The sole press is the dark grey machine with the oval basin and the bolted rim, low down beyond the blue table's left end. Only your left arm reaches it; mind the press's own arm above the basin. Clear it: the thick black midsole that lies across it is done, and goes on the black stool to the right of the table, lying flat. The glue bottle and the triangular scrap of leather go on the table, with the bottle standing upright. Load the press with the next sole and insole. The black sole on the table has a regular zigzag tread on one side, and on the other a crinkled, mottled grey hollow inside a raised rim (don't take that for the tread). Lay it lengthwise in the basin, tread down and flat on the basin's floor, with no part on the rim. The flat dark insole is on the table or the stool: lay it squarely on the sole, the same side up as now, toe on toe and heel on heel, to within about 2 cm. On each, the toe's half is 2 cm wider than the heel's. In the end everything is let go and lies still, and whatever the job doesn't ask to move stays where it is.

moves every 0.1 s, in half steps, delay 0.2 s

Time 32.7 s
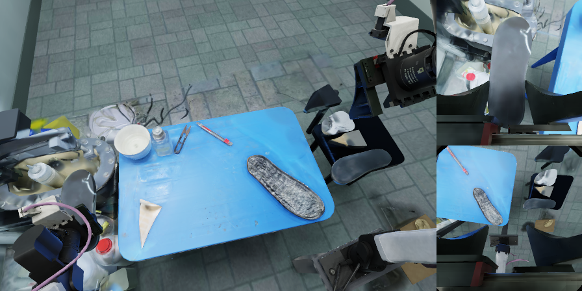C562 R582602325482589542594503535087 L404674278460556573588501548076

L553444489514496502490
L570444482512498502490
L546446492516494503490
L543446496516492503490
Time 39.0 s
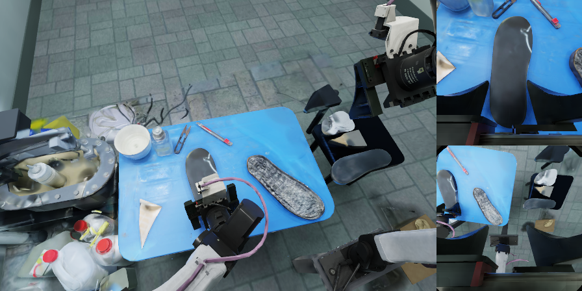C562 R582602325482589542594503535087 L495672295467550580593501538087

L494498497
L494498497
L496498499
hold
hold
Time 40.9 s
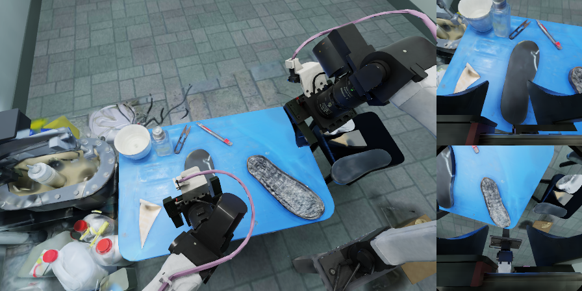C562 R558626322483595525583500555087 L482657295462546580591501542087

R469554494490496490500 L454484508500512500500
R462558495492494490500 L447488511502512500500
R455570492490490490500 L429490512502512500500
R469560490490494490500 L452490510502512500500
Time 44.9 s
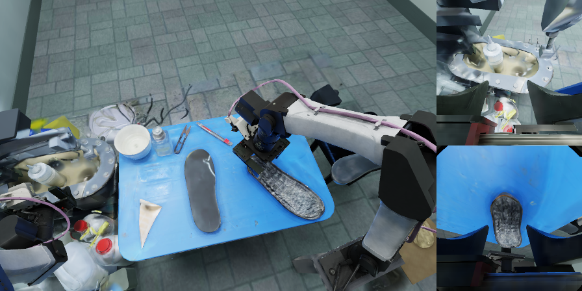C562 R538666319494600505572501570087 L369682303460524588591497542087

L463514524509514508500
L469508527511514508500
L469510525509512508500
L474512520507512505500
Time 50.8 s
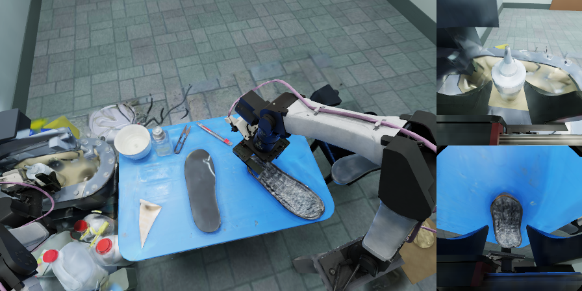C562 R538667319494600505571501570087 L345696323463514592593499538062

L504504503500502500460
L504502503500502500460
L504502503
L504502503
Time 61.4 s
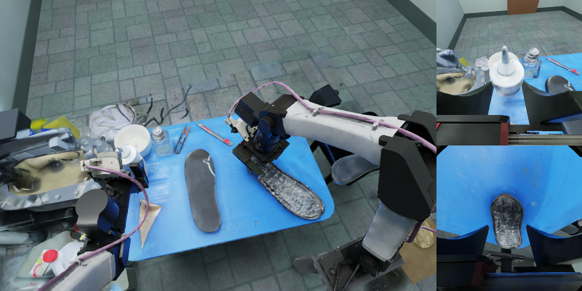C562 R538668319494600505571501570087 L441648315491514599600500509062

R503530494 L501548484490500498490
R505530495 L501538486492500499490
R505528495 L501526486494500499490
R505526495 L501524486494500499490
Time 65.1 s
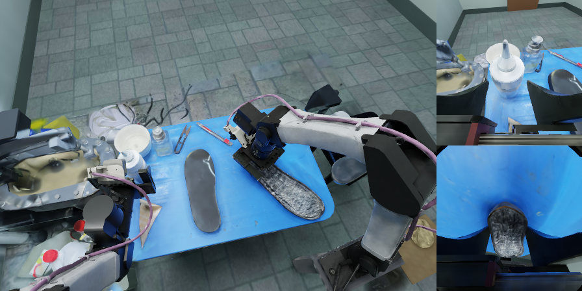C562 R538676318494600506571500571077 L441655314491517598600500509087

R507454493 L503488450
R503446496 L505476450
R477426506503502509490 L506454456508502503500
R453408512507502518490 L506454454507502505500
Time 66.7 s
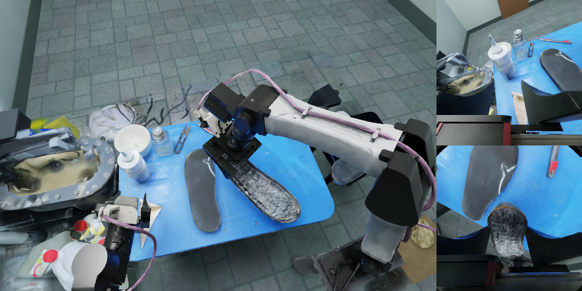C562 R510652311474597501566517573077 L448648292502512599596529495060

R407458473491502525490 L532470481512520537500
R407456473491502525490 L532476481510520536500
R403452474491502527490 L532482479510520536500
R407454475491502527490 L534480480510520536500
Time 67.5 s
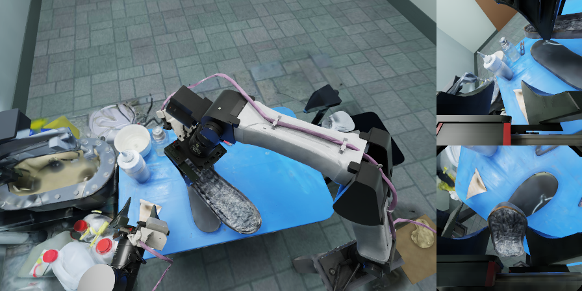C562 R488647304459591497561530573077 L457644286516510598580557481060

R484476499496502509490 L547482474513526551500
R484476499496502509490 L547482474513526551500
R484476499496502509490 L545482476515526552500
R484476497496502509490 L545482476517524552500
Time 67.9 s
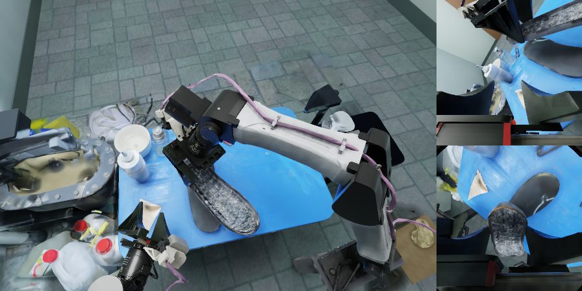C562 R487647304459591497561530573077 L465642281528512595558576473060

R486476499496502509490 L545486478517524552500
R486476499496502509490 L543486477515522552500
R486476499496502509490 L540488479515520552500
R486476499496502509490 L540482483519520550500
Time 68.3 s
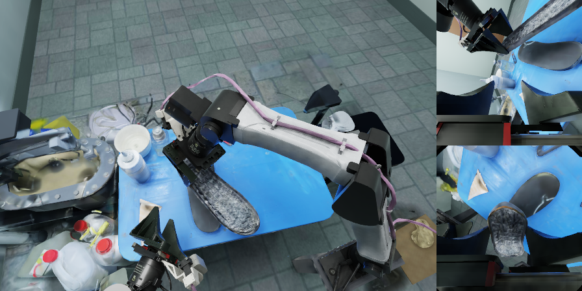C562 R487647304459591497562530573077 L473642278539515591537588470060

R486476499496502509490 L541478487520520548500
R488478500497502508490 L541480487520520548500
R492484499 L544474492520522546500
R496492499 L545466496522522547500
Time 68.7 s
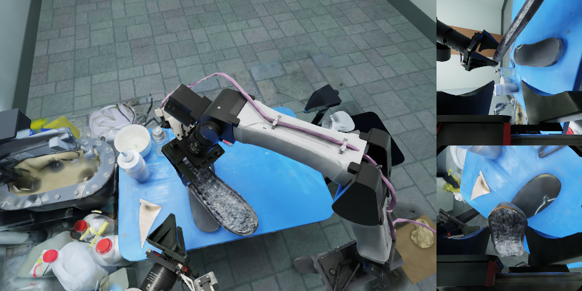C562 R486645304457590496561533572077 L481644273546524586509595469060

L532460504521514532500
L531460508521512528500
L529468507517512528500
L533472508515512527500
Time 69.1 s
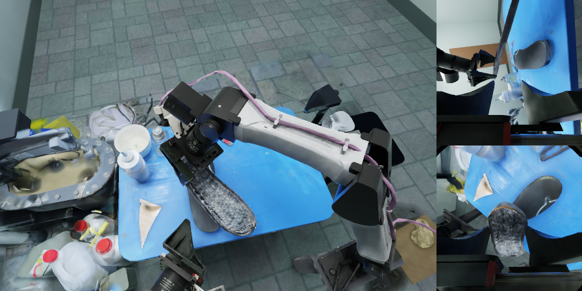C562 R485644304455589496561534572077 L487645271550529581486596475060

L523472508513508519500
L521470510514508515500
L521470510512508514500
L525472511512510514500
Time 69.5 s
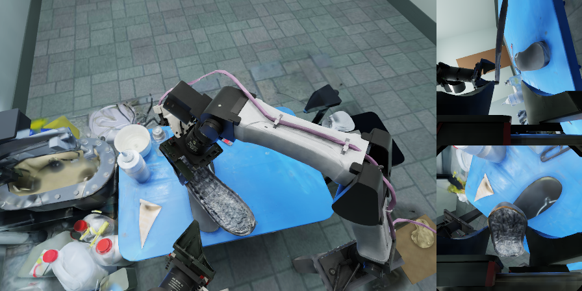C562 R485643304455589496561534572077 L491646271551534579471593479060

L526472511512510514500
L527472509512510514500
L525470509512508512500
L519470509511506508500
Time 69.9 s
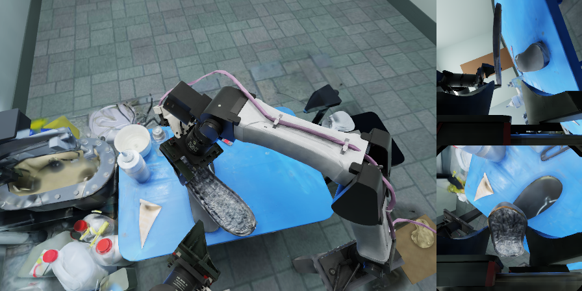C562 R485644303455589495561534572077 L493646271552537577463591481060

L512470510509502504500
L510470510508502499500
L511470508508502499500
L511468508506502499500
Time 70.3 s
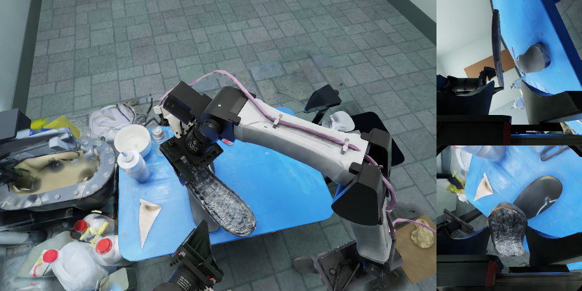C562 R485644303455589495561534572077 L494647271552538577458589484060

L511468508507502497500
L511468508509502497500
L511466508509502496500
L511466508509500497500
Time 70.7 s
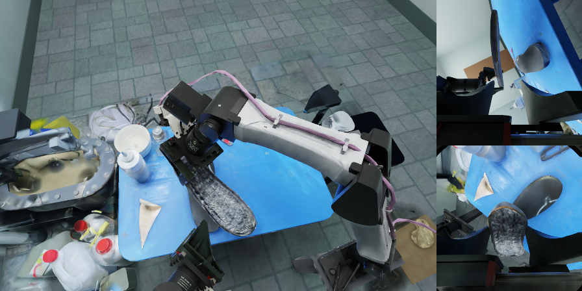C562 R485644303455589495561534572077 L494647271551539576458589483060

L509468508509500497500
L509468508509500497500
L508468510507502495500
L511468508507502495500
L511468508507502495500
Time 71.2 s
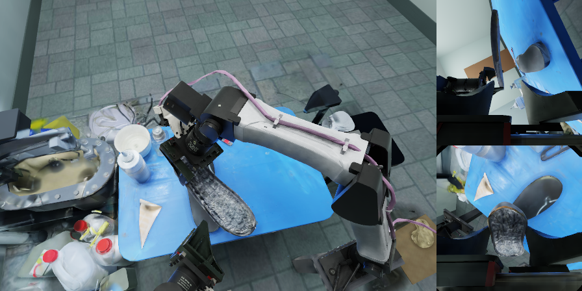C562 R485644303455589495561534572077 L494647271551539577457589483060

L509468508507502497500
L508468510509500497500
L508468510509500496500
L508468510509502496500
L509470508507502497500
L509472508507502497500
L509472508507502497500
L509472508507500497500
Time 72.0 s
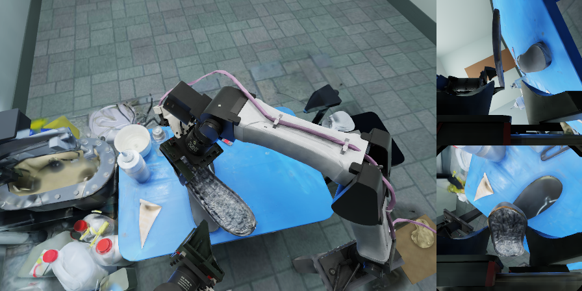C562 R485644303455589495561534572077 L494646271551538577458589484060

L509472508507500497500
L509472508507500497500
L509472508507502497500
L513472531507502497500
L515472550506502499500
L517470552508504499500
L520470544509506497500
L525472539509506497500
L524474537507506497500
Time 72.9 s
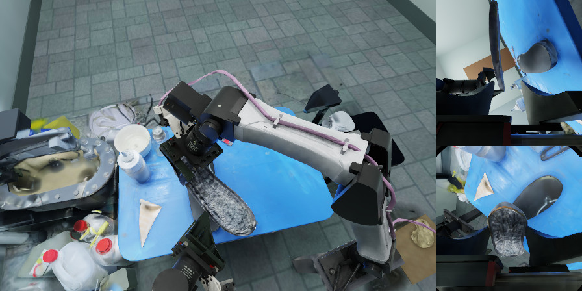C562 R485644303455589495561534572077 L495647277550539578457589483060

L521474532507504497500
L519472528507504495500
L520474526509504496500
L520476526507504497500
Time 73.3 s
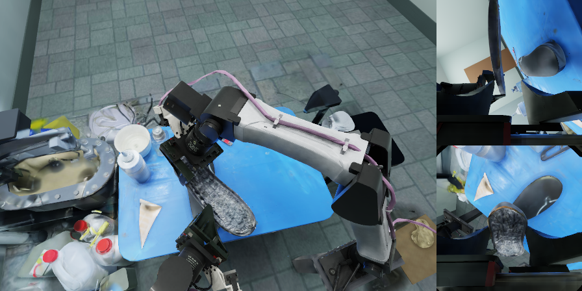C562 R485644303455589495561534572077 L497647281550539577457589484060

L518478526507504497500
L518476526507504497500
L516476521507504497500
L513474517507502497500
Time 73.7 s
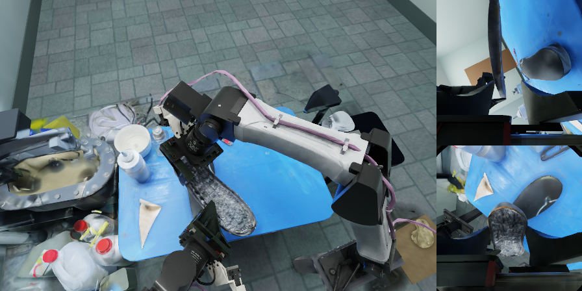C562 R485644303455589495561534572077 L499648283551539577457589484060

L512470514509502496500
L512470514509502496460
L510472514507502497460
L510474512505502497460
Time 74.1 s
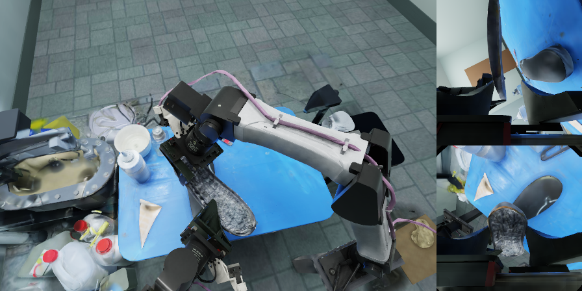C562 R485644303455589495561534572077 L499648284551538577457589485042

L506480509504502499479
L503486509502500498489
R498496498 L501490506500498498491
R498494498 L499490508500498498491
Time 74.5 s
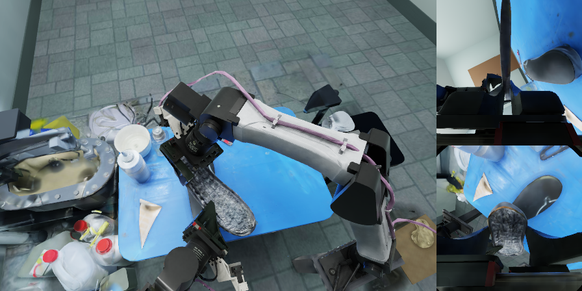C562 R485644304456590496561534572077 L501646285553536577457589488010

R498496498 L499490508500498498491
R500496500 L499490506
R500496500 L499488508
R498496498 L499488508
R498496498 L499488508
R500496498 L499488508
R500496500 L499488508
R500496500 L499488506
R498496498 L499488506
R498496498 L499488506
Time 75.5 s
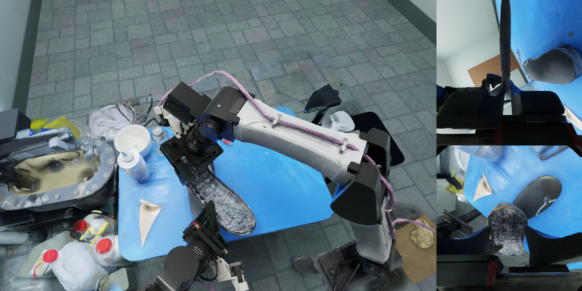C562 R485644304456590496561534571076 L501646285553537577456589488010

R498496498 L499490506
R500496500 L499488504
R500496500 L499490504
R500496500 L499490506
R498496498 L499490504
R498496498 L499490504
R500496500 L499490504
R500496500 L499490504
R500496498 L499490506
R498496498 L499490504
R500496498 L499490504
R500496500 L499490504
R500496500 L499490504
R500496498 L499490504
R498496498 L499490504
R498496498 L499490504
R500496500500500502514 L499490504
R500496500500500502511 L499490504
R500496498500500502510 L499492504
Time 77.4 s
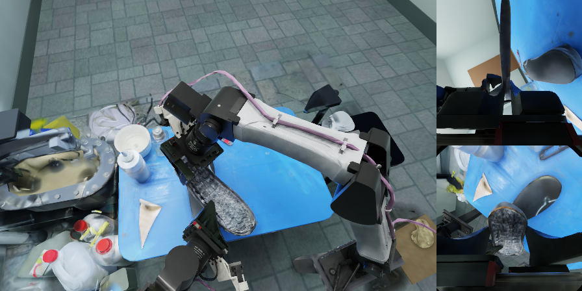C562 R485644304456590496561534571077 L501646285553537577456589487010

L506486503506502499491
L508484501506502499491
R501498504 L508484501508502501491
R501498504 L508484501508502501491
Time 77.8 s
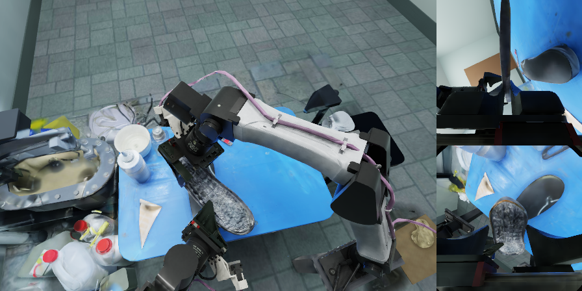C562 R485644303455589494561536571086 L500647285552538577458589484010

R501498504 L508484501508504501491
R513476506 L508484501508504501491
R523456508 L510484502508504501491
R535432510 L508484501508504501491
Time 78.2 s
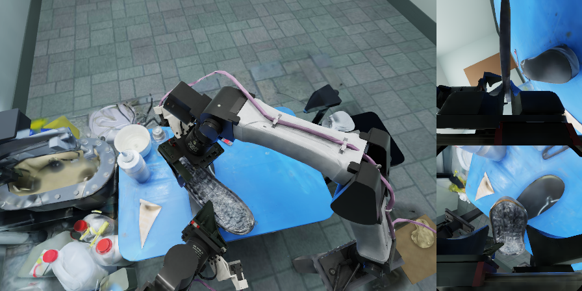C562 R485644303455589494561536571086 L500647285552538577459589483010

R542416516506502503500 L508484501508504501491
R535422519507502505500 L508484501508504501491
R549440523507508505500 L508484501508504501491
R569466523504516503500 L508484501508504501491
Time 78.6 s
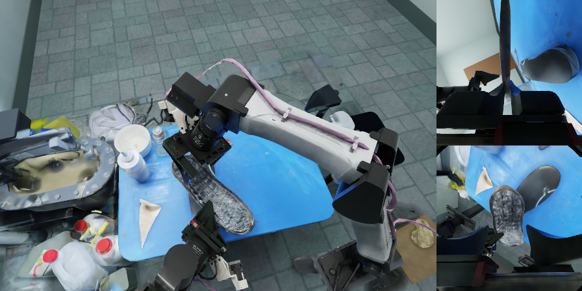C562 R490637303458590493563535569086 L500647285552538577459589483010

R589484522501522496500 L508484501508504501491
R593500525499526496500 L491462494506496499491
R591510525497528493500 L474438489505490497491
R593518523496530491500 L462412485505484493491
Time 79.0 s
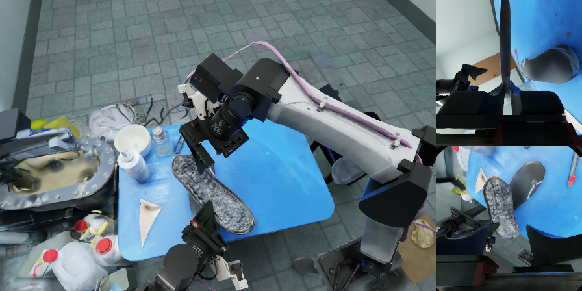C562 R500631307456590497568536564086 L499647285552539577458589483010

R568516516497524493500 L472420495510486492491
R568518516499524494500 L464426498510484492491
R576520518499526492500 L452442493503482496491
R592524521498530489500 L443436488501480496491
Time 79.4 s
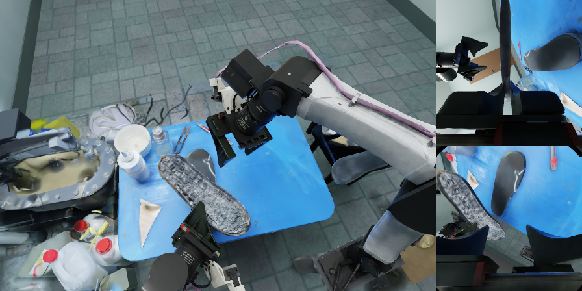C562 R513633310457590501578536552086 L494636282547537580463591480010

R572518519499524492500 L462436495507486493491
R570522517499522492500 L458436498507486493491
R576528518499524492500 L446450496503484496491
R592532521497530491500 L432448492501482496491
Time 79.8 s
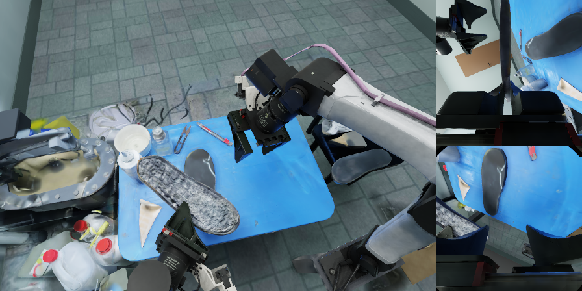C562 R524635313460592505585535540086 L485628280540537584467591475010

R570524515499522492500 L456450496505490495491
R569524512497522491500 L456454498505492495491
R575530514497524491500 L450468497500492498491
R591536516496528491500 L436470495498490498491
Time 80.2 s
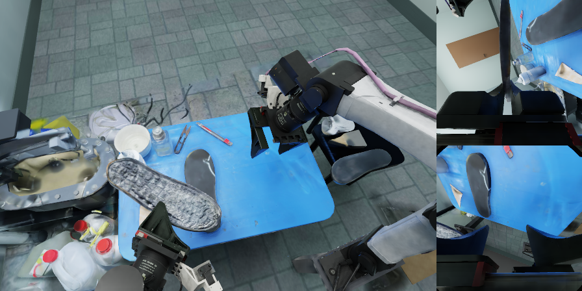C562 R534638317463593508590534529086 L474623279531537587472591471010

R571526513497522491500 L462468497
R569526510497522491500 L462472499504498499491
R573530511497524491500 L453484502500500500491
R589538514496528491500 L435490500498496502491
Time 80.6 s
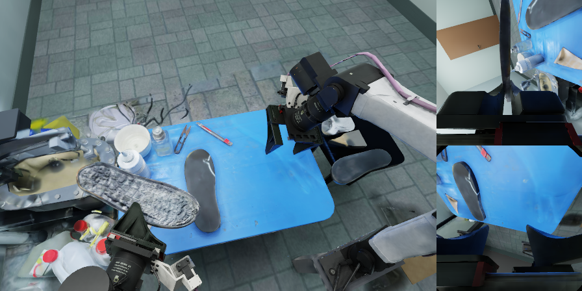C562 R545641320466594510593532516086 L462620278523539589477591466010

R570530509497520491500 L463486503
R568530506496520491500 L469488504504506503491
R574532509497522491500 L460494507501504504491
R589538512496526489500 L440502507499500504491
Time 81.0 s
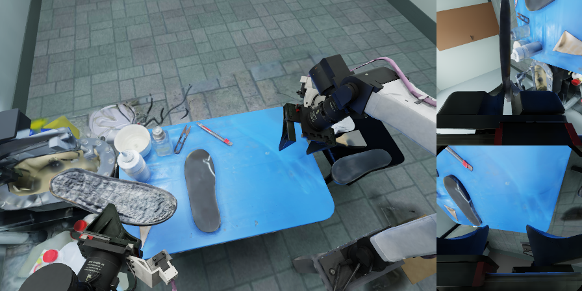C562 R556645323469594512595531502086 L450620278515541590483591462010

R570532505496518491500 L464500510499504506491
R568532504496518491500 L467506512497506506491
R574538507496520489500 L459512515497506504491
R588544508494524489500 L440518518495500503491
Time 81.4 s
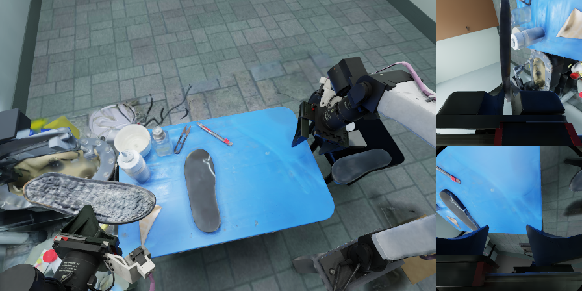C562 R566649326473595514595529488086 L439621277508541591487591460010

R567540500494518491500 L463510516499506506491
R569544500492516490500 L466510518499508506491
R573550501488518490500 L458512521499506506491
R587558504486524489500 L443520524497502504491
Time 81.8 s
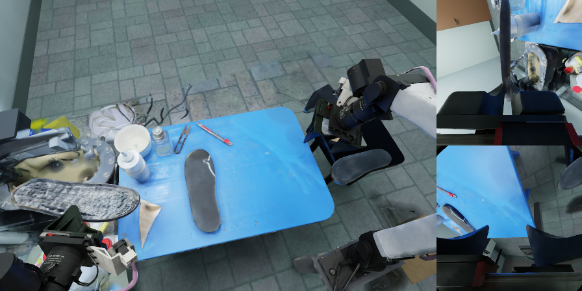C562 R577651330476596518593528475086 L428626278503546589491588454010

R565554498488516490500 L464516522497504504491
R566552496488516490500 L464518522499504504491
R572554497486520489500 L457518527499504504491
R587562502486524489500 L440528528495500503491
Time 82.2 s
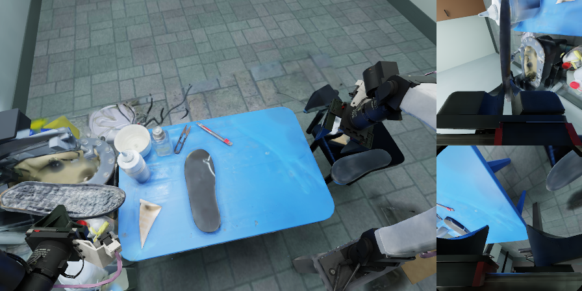C562 R588655333481596519589525463086 L418630280499549587494587451010

R566552496485518491500 L462524521495504503491
R565548498487518492500 L461524523497504504491
R571548503489520492500 L454526528497502504491
R586552509490526490500 L441534532495500503491
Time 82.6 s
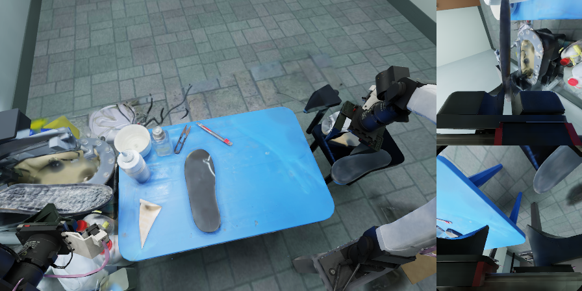C562 R598661335485597517585522451086 L408636282495552585498585448010

R566540508490520490500 L461530523
R565538510492520490500 L461532523495502503491
R572540515492524490500 L454532530495502503491
R587548516490528490500 L441542534494498501491
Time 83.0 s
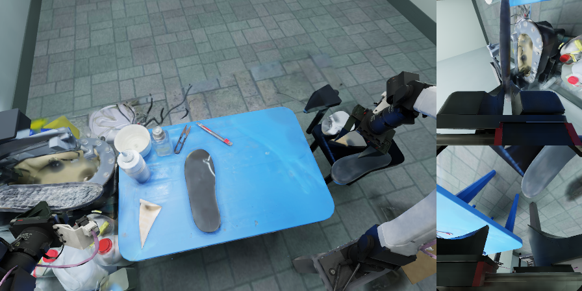C562 R608666336488598515579518441086 L399642285492555583502584445010

R568542506490522490500 L459534525
R566542506490522490500 L459538525493500503491
R571544511492524490500 L454540530493500503491
R585552513490530490500 L441550536494498501491
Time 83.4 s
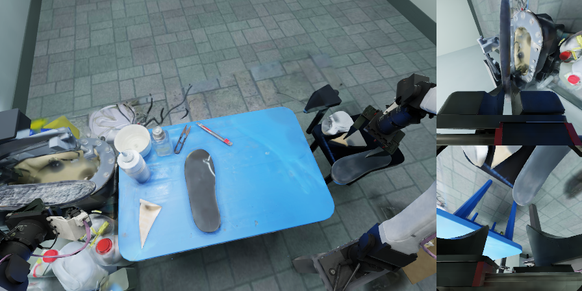C562 R619671339493599514571515431086 L391648288489558581506581442010

R565546502489524492500 L457542525494498501491
R562546503489524492500 L461544525492498501491
R570546509489524492500 L455546533492498501491
R583554511490530490500 L444556539492496499491
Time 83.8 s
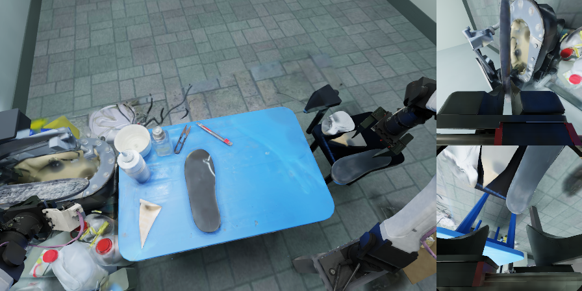C562 R629676342496599512561512422086 L382654292487561578509579440010

R565548500489524492500 L460550527492498499491
R562552497487524492500 L464552528492498497491
R566554504487526492500 L461552536492498497491
R578564506487530492500 L453562544491496496491
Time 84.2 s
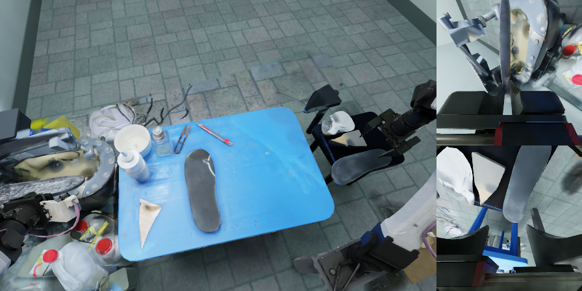C562 R639682345500599511551509415086 L374661297485564575512577437010

R560556495487524494500 L471556527491498494491
R549556489487522494500 L473560528491498494491
R542554493489518494500 L474558534491498494491
R541556495489518494500 L469558537491498494491
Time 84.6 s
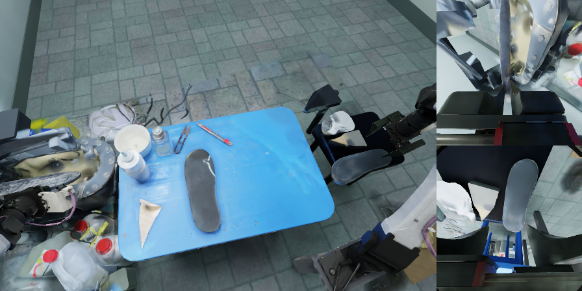C562 R650689348504600508539506408086 L366669303484568572516574434010

R539556489489516494500 L479558529491498494491
R533548488489514494500 L490548523492500497491
R523546488491508496500 L499534516494502497491
R517546487491506496500 L508526512496504497491
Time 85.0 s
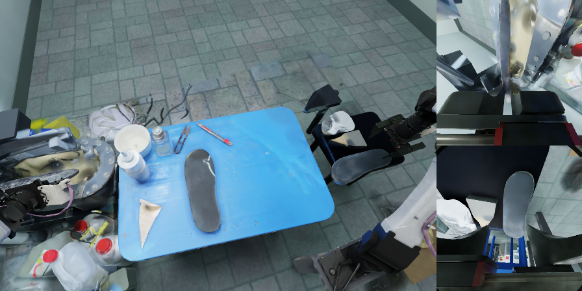C562 R654694350505600506533504406086 L360674307482570569520572433010

R511548484492504497500 L510522510496504497491
R509546481492502497500 L513522508496506497491
R508544479490502498500 L513522508496506499491
R503548472488502500500 L513524506496506499491
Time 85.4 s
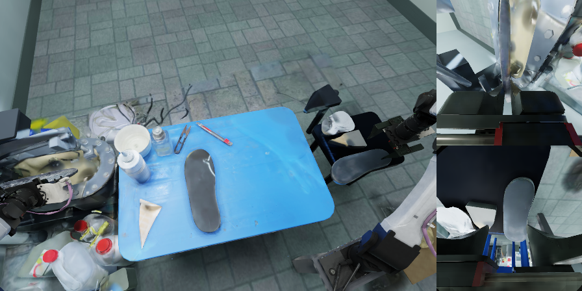C562 R656697351506600507531505405086 L359675307482570569521571433010

R503552472488502500500 L513524506496506499491
R505546474490502498500 L513524506496506497491
R505538474490502498500 L513524506496506497491
R503534472488502498500 L515524509498506498491
